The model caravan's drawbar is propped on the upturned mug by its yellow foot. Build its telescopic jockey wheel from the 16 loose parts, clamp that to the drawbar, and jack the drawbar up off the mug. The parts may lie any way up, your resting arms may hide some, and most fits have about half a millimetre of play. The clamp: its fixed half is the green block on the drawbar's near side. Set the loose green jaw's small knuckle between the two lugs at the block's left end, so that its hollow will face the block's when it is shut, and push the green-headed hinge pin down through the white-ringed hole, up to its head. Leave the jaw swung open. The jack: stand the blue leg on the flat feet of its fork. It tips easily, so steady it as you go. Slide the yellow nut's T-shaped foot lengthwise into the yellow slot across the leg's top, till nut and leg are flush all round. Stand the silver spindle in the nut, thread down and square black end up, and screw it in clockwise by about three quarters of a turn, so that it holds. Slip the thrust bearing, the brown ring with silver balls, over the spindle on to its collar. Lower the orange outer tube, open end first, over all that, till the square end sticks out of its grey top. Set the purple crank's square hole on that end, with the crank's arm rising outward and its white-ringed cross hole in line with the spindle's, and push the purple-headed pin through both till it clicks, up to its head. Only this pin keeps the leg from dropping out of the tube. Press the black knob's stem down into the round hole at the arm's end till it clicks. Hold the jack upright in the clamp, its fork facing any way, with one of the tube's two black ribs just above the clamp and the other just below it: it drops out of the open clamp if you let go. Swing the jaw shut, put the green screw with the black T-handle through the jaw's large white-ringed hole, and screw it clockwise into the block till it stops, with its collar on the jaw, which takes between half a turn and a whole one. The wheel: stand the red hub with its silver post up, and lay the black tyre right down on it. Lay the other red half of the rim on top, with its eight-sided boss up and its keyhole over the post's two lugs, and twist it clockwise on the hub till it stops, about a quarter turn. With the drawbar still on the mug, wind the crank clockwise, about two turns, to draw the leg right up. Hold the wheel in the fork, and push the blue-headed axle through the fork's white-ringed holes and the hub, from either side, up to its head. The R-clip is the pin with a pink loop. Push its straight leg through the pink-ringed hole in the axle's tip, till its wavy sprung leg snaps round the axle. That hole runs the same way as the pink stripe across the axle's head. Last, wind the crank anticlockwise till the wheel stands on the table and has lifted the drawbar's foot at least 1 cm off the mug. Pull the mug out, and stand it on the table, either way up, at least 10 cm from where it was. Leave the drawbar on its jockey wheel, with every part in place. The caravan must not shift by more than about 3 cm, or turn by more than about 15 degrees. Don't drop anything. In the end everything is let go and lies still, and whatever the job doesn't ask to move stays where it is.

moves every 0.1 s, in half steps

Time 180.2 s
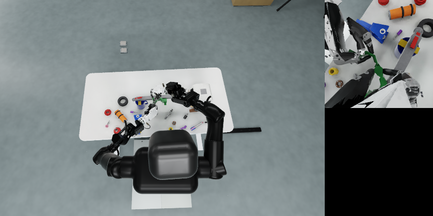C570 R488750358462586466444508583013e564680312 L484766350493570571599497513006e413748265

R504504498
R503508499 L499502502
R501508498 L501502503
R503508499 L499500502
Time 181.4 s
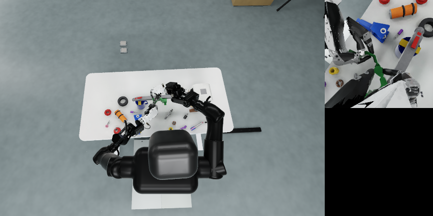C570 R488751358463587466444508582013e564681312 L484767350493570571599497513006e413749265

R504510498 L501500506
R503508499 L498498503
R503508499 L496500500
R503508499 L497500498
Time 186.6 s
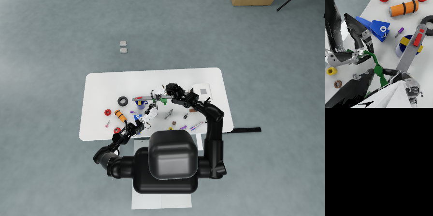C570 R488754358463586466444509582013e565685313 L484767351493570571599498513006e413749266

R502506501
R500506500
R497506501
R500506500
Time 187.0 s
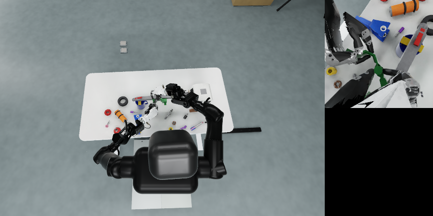C570 R488755358463586465444509582013e565685313 L484767351493570571599498513006e413749266

R501506498
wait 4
R498502499
R498504499
R498506499
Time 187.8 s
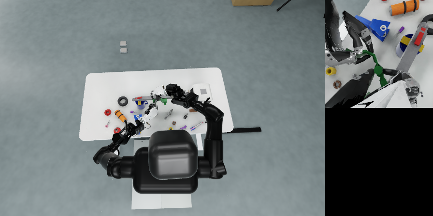C570 R488756358463586466444509583013e565686313 L484767351493570571599498513006e413749266

R501506498
R501506498
R503506499
R502508501
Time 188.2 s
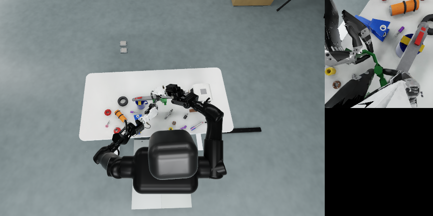C570 R488756358463586466444508582013e565686313 L484767351493570571599498513006e413749266

R502508501
R500510500
R500510500
R500510500
R500510500
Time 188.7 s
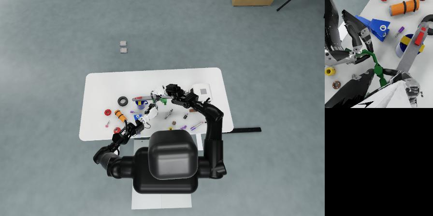C570 R488757358462586466444509582013e565686313 L484767351493570571599498513006e413749266

R500510500
R500508500
R500508500
R500506500
R500506500
R500506500
R500506500
R500506500
R500504500
R500504500
R500504500
R500504500
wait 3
R500502500500500500519
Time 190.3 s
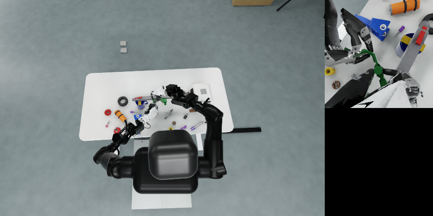C570 R488758358463586466444509582013e565687313 L484767351493570571599498513006e413749266

R500502500500500500519
R500502500500500500515
R496496502
R496494502
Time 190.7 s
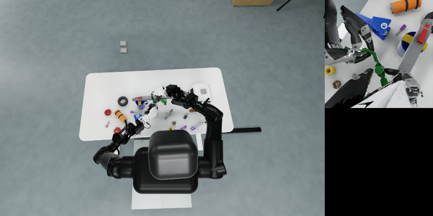C570 R489759358464586465444510582022e565687313 L484767351493570571599498513006e413749266

R497496501
R496496502
R498494503
R498494503
R498494503
R498494503
R498494503
R498494503
R498496503
R499496502
hold
L500502500500500500519
L500502500500500500519
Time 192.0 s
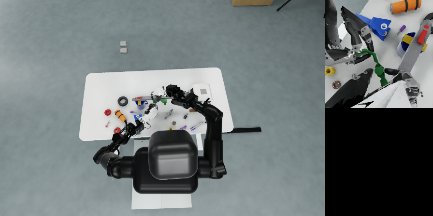C570 R489758358463586465444509582022e565687313 L484766351493570571599497513011e413749266

L500502500500500500511
hold
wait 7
L501482491
L501462484
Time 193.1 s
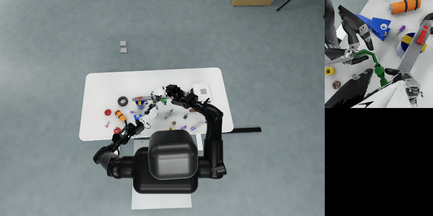C570 R489758358463586465444509582022e565687313 L484766350493570571599498513015e413749266

L505452482
L507454481
L519470481510510506505
L528486482519520515505e476476515
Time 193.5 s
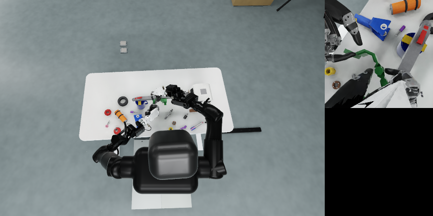C570 R489758358463586465444509582022e565687313 L487758345494567574600500508017e412747268

L531500482520524520506e474470519
L530502486522526521505
L533502485520526520506
L531504484519526519505
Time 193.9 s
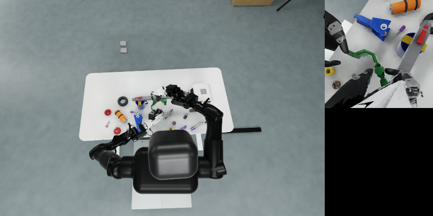C570 R489758358463586465444509582022e565687313 L494759342500554584598514490021e408743271

L530502483519526519506e484470528
L527504484519526519505e484466533
L525504487519526522505
L523508486519526522505
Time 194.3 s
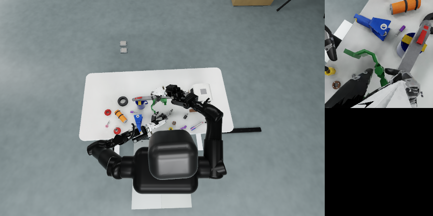C570 R489758358463586465444509582022e565687313 L500760338510544589592530475024e406738276

L521514485518528521506
L520516484516528520505e492470528
L514518485516526520506e491466530
L509518489519526522505
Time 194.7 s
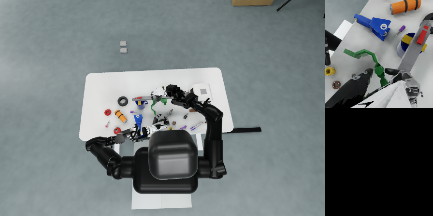C570 R489758358463586465444509582022e565687313 L504764334523535591580547462028e405733281

L502524489517526522506
L498526489515526521505
L489526491517526522506
L483524489515526524505
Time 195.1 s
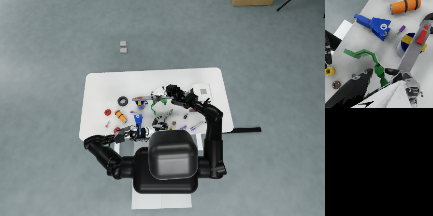C570 R489758358463586465444509582022e565687313 L503770331536530588562563454032e403729282

L478522490514526523506
L475522491514526523505
L469522492513526525506
L468518491513526525505
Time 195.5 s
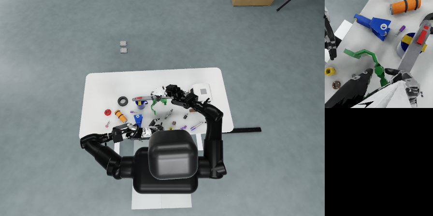C570 R489758358463586465444509582022e565687313 L499774328547529583543575450035e401724283

L464514494513526525506
L463514495513526525505e487448513
L459512498513526525506e490442515
L457506501513526525505
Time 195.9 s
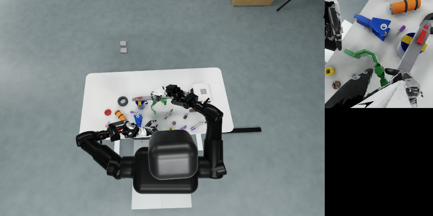C570 R489758358463586465444509582022e565687313 L491779325559532574516585450040e398714285

L457504501513526525506
L455504500511526524505
L455502500511526524500e497440512
L453500499510524525500e502434515
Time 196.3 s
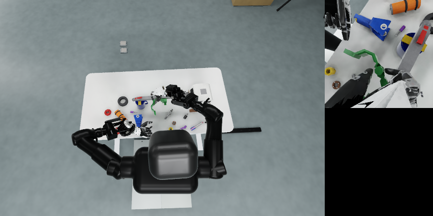C570 R489758358463586465444509582022e565687313 L481781323566539564491589455042e397705286

L455492504513526525500
L456492503512526526500
L453494499510526525500
L454494497510526525500e507446504
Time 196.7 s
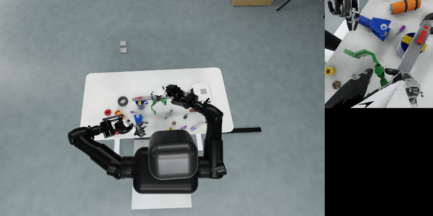C570 R489758358463586465444509582022e565687313 L471781322570548553466587465042e397696287

L452494498509526527500e510440506
L456486505510528525500
L454490506510526525500
L453496503508526524500
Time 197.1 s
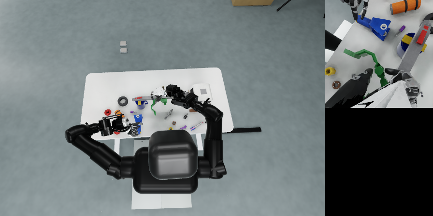C570 R489758358463586465444509582022e565687313 L462780322569558544447581477042e399688288

L473496502505516515500e515462507
L480500506502512511500e520464513
L479504510506516513500
L479506510506516513500
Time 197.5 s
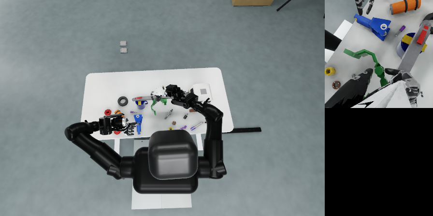C570 R489758358463586465444509582022e565687313 L455782323566565537434574486042e402682290

L486506503502512508500
L492508505501508506500e526476519
L498512506e532476525
L502508511502506504500
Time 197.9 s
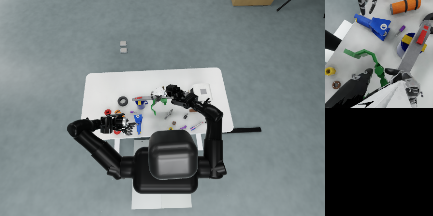C570 R489758358463586465444509582022e565687313 L453784323565568534431572490042e406679293

L503510507502506504500
L502512504
L501512503501502503500e526488519
L501506503e524486515
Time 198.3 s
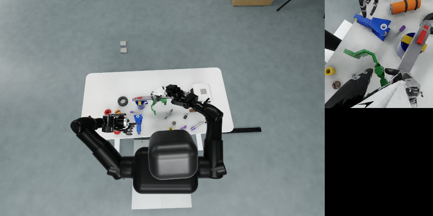C570 R489758358463586465444509582022e565687313 L453786323564569533429570491042e409678295

L504498505
L504498505
L503498502
L503498502
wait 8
L505512503
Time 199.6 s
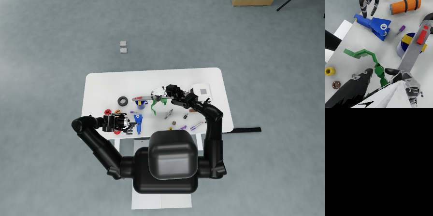C570 R489758358463586465444509582022e565687313 L454786324564569533429570492042e411678297

L510524504
L507522500
L504518498e524500518
L504518500e528496520
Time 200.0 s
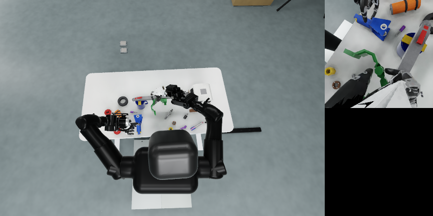C570 R489758358463586465444509582023e565687313 L455790325565569533430570492042e413680300

L504516505
L505514503
L503512499
L503512499e520498513
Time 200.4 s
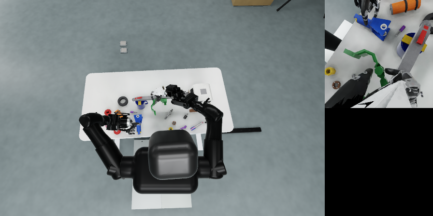C570 R489758358463586465444509582023e565687313 L456793325565569533429570492042e416681302

L502514501e525498513
L502510501
L502504501500502500488
L498502499498500499488
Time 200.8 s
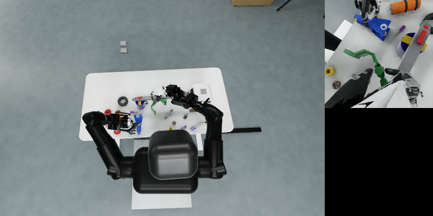C570 R489758358463586465444509582023e565687313 L457794326565568533430571492038e419680304

L497502498500500500495
L497502498
L497502498
L497502498
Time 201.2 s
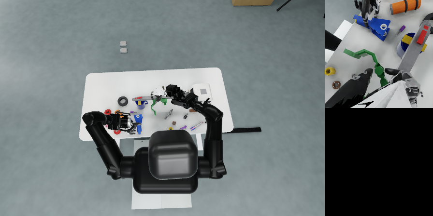C570 R489758358463586465444509582023e565687313 L457794326565568533430571493035e419681304

L497502498
L497502498499500502493
L497500501500500500493
hold
hold
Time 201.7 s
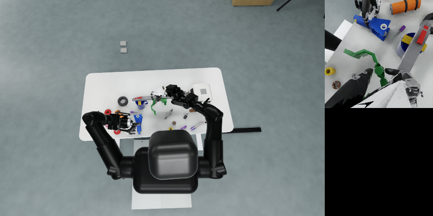C570 R489758358463586465444509582023e565687313 L457794326565568533429571493032e419681304

hold
hold
L500500500498500499472
L500500500498500499472
L500500500500500500472
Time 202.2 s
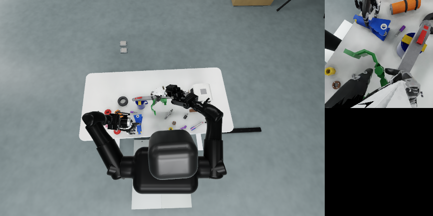C570 R489758358463586465444509582023e565687313 L457794326566568532430571492032e419680303

hold
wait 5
L500482500
L500462500
L506454502499496497490
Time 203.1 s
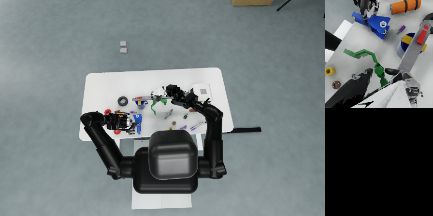C570 R489758358463586465444509582023e565687313 L457790325565569532430571492032e418677302

L512458503500492493490e502464485
L518474502496484483490e494482487
L521486501495476478490
L520492498492472476490
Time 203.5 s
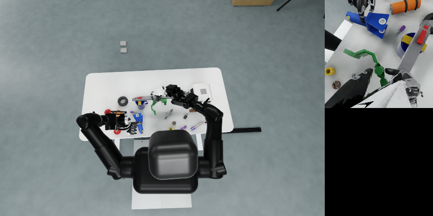C570 R489758358463586465444509582023e565687313 L460786325568563538438577483032e416674299

L521496497493474474490
L523496498493474474490
L520494498490472475490
L520492498490474475490
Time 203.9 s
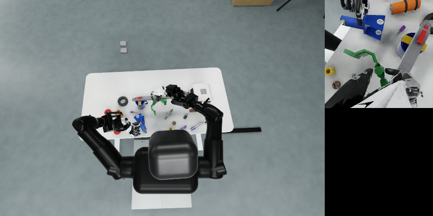C570 R489758358463586465444509582023e565687313 L465784324570552548460585466032e410678296

L517492499491474473490
L517492499491474473490
L515492498490474475490
L514490500488474474490
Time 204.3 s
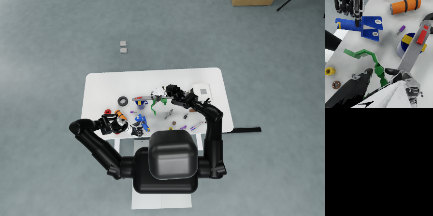C570 R489758358463586465444509582023e565687313 L468783324569544557481588456032e406682294

L513488499489476472490
L512488500488476474490
L509490501488474474490
L510490504488476474490
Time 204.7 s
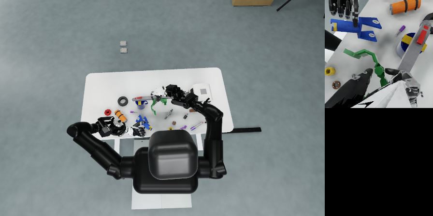C570 R489758358463586465444509582023e565687313 L471780323566535567509584447032e402686291

L507490500488476474490
L508490503489476472490
L506492502487476473490
L503494502487478473490
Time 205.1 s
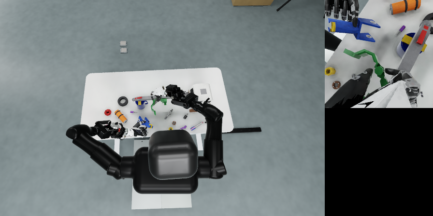C570 R489758358463586465444509582023e565687313 L473778324560529575535575444032e399690289

L503492502487478473490
L502492501487478473490
L502492501487478473490
L499492502487478473490
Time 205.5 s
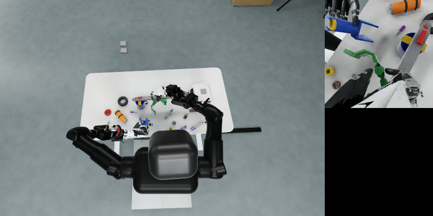C570 R489758358463586465444509582023e565687313 L474777324554525580554562444032e397694287

L499492502487478473490e486532481
L499492502487478473490e483534478
L496492500487478473490
L494492498487478473490
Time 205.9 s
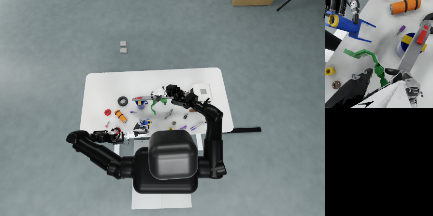C570 R489758358463586465444509582023e565687313 L475774325546523586573544449032e395700284

L493490500488478471490
L494490498488478471490
L494490498487480473490e481542452
L493490496487480473490
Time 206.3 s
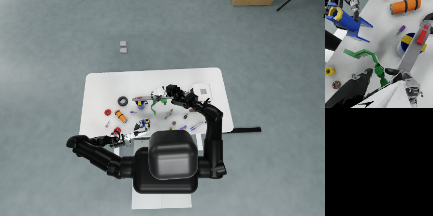C570 R489758358463586465444509582023e565687313 L474771326536522591589521459032e392707277

L484496492484476473490
L486498489482478472490
L486496489483478470490
L491502487489486484490
